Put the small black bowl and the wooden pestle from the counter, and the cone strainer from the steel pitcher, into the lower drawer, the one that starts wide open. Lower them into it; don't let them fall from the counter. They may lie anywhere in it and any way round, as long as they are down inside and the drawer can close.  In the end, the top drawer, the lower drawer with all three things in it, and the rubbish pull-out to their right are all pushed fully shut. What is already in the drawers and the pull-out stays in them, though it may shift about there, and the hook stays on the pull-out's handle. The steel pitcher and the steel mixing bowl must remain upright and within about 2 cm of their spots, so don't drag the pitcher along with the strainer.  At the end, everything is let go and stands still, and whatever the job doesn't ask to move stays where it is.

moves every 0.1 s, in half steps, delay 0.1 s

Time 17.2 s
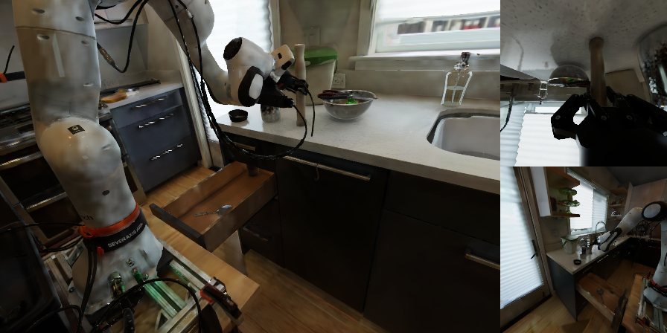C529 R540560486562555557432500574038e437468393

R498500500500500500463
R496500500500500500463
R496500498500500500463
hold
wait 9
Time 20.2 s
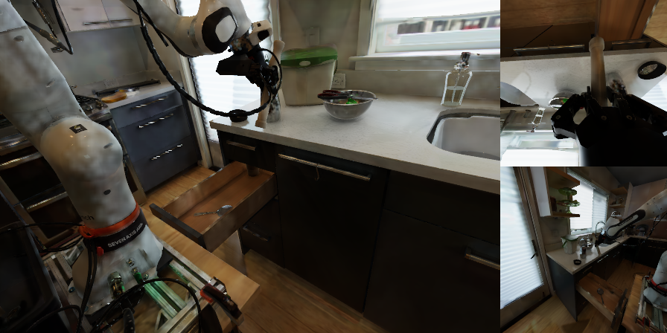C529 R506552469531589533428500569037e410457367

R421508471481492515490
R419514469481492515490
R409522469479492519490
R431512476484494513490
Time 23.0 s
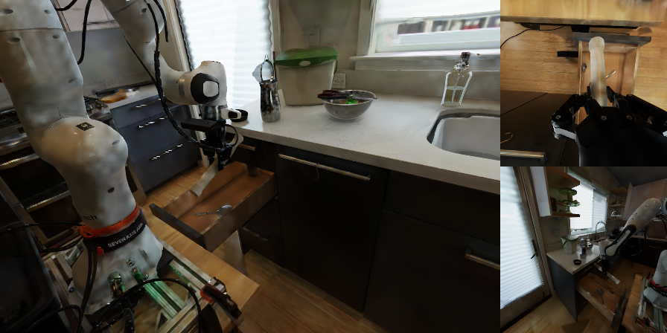C529 R453611445485597480421500561037e421461387

R485574516490506510490
R484584513488506512490
R487568516490506510490
R491574518490506510490
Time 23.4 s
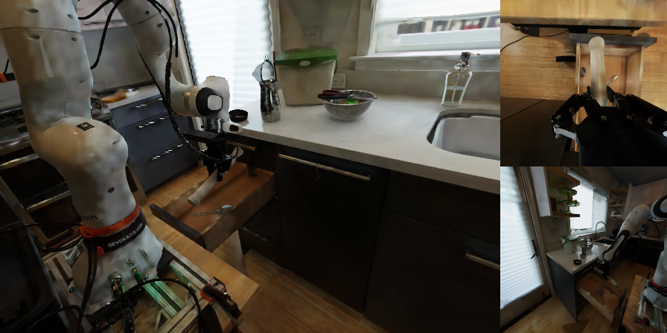C529 R450621444480595475421500561037e427466396

R493580520490508510490
R493586518490508510490
R495574518492508508490
R497570518492508506490
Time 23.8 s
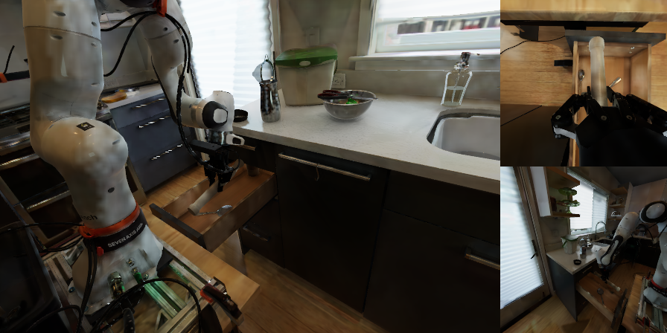C529 R449633443476592470422500563037e434473404

R499560518492506506490
R501552518494506506490
R503544516494506504490
R503536516494506504490
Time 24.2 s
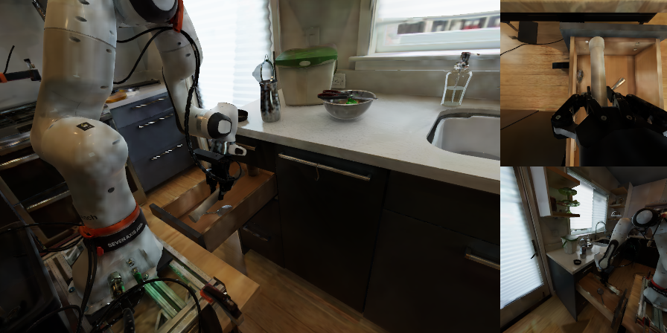C529 R448640444473591468423500563037e438478410

R504530514496506502490
R506524514496506502490
R506522512496506502490
R506520512496506502490
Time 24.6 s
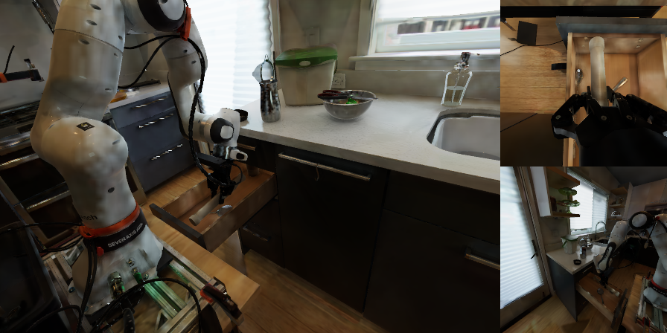C529 R447645444472590467423500564037e440483414

R506520510496504502490
R506516510
R506510510
R508504510
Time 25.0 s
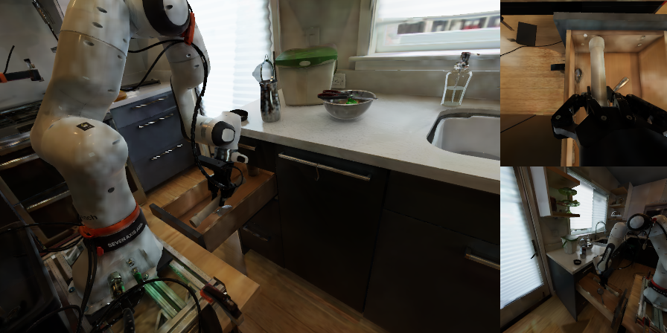C529 R447647444471589466423500564037e441485415

R508502510
R508500508
R506500506
hold
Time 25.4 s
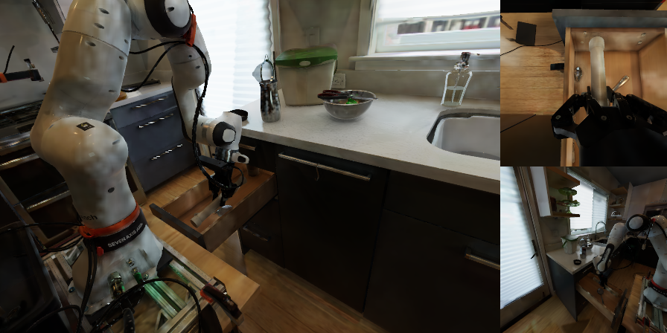C529 R448648445471590466424500565037e442485416

hold
R496496498
R496496498
R498496498
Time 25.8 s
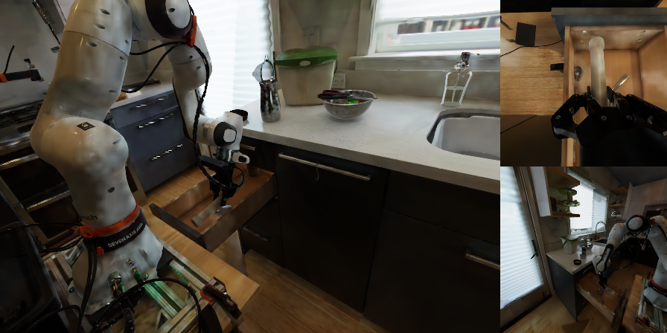C529 R448648446470589466424500565037e442486416

hold
hold
hold
hold
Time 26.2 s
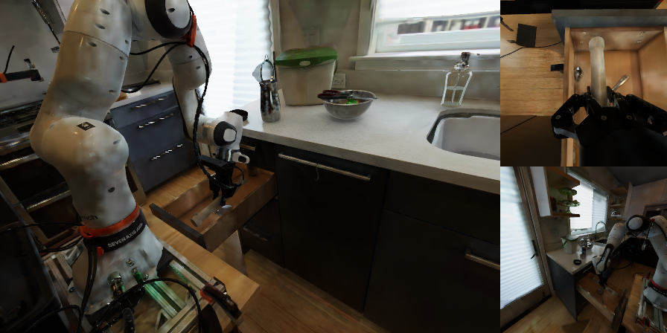C529 R448648445470589465424500565037e442486416

hold
R500502500
R500506500
R500518500
R500530500
R500544500
R502554502
R504546504
R506546508
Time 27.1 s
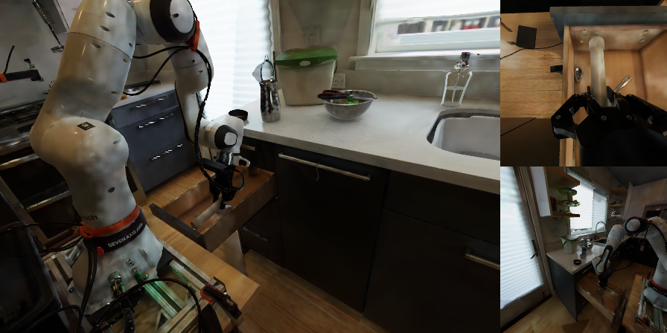C529 R447652444469588464425500566037e443489418

R506544508
R506542510504500496490
R506534508504500496490
R506532508504500496490
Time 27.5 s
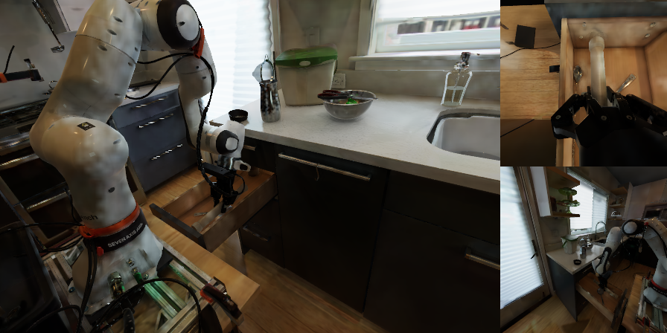C529 R447656444469588464425500566037e445492420

R506530508506500496490
R506532508506498496490
R506532506504498496490
R506528506
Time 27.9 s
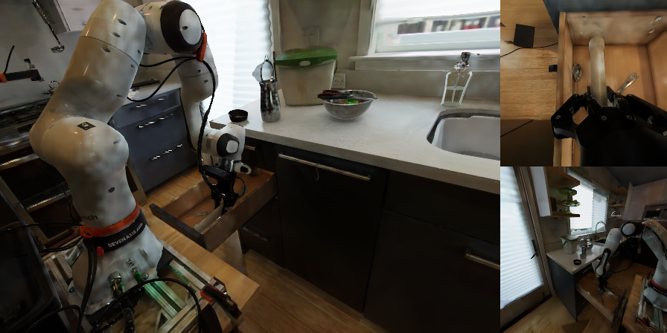C529 R447659444469588464425500566037e445495422

R506526506
R506522508506498496490
R506520506506498496490
R506516506506498496490
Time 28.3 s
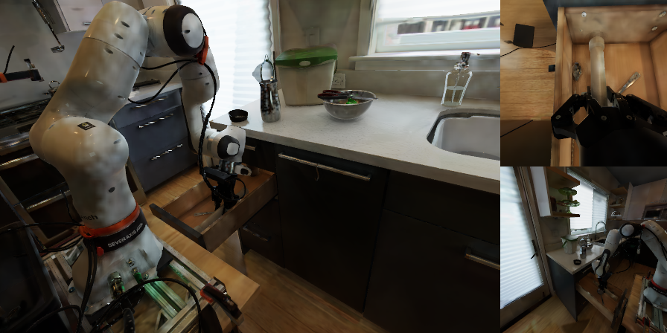C529 R447661445469588464425500566037e446496422

R506514506504498496517
R506512506504498496517
R506512506504498498517
R504512504504498498511
